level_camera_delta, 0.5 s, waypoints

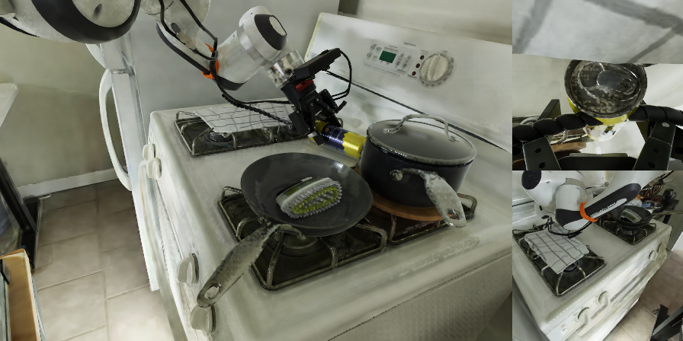R 199 319 695, 60 73 -33, 64 -20 74, 76. Camera 354, 2 53 85, 100 -4 0

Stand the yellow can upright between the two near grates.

R504505502500501499441
